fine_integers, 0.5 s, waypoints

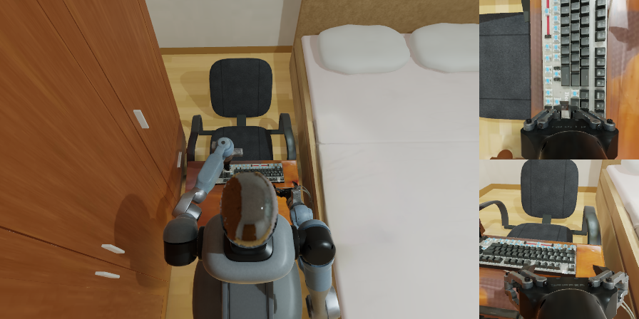R 410 -205 140, 79 13 -60, 15 -99 -2, 104. L 535 96 66, 9 -1 -100, -100 0 -9, 14. Camera -166 15 1526, 46 1 -89, -1 -100 -1
40951,-20501,13964,-27273,-1920,-13589,10360,53491,9603,6564,-21871,21779,-1107,1428

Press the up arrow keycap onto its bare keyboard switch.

40952,-20502,13964,-27273,-1920,-13589,10360,55224,9408,5734,-22202,21988,-277,906
